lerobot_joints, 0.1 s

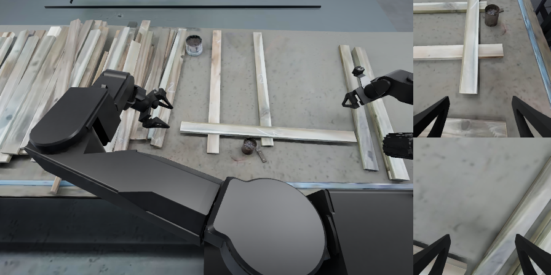R joints -75 52 101 -87 -81 -15 52, 502 -318 104, 29 1 -96, 40 -91 11, 79. L joints 77 -67 -95 67 -9 -72 56, 381 425 161, -3 -71 -70, -100 6 -1, 80. Camera -3 277 752, 45 1 -89, 1 -100 -1
{"right_j1.pos": -75.2, "right_j2.pos": 52.2, "right_j3.pos": 100.8, "right_j4.pos": -87.5, "right_j5.pos": -81.0, "right_j6.pos": -15.2, "right_j7.pos": 52.5, "right_grip.pos": 79, "left_j1.pos": 77.4, "left_j2.pos": -67.3, "left_j3.pos": -94.8, "left_j4.pos": 67.2, "left_j5.pos": -9.4, "left_j6.pos": -71.9, "left_j7.pos": 55.9, "left_grip.pos": 80}

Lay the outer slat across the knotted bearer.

{"right_j1.pos": -72.5, "right_j2.pos": 54.2, "right_j3.pos": 96.6, "right_j4.pos": -83.8, "right_j5.pos": -81.8, "right_j6.pos": -14.6, "right_j7.pos": 51.4, "right_grip.pos": 81, "left_j1.pos": 77.2, "left_j2.pos": -67.4, "left_j3.pos": -94.8, "left_j4.pos": 67.2, "left_j5.pos": -8.9, "left_j6.pos": -72.0, "left_j7.pos": 55.2, "left_grip.pos": 81}
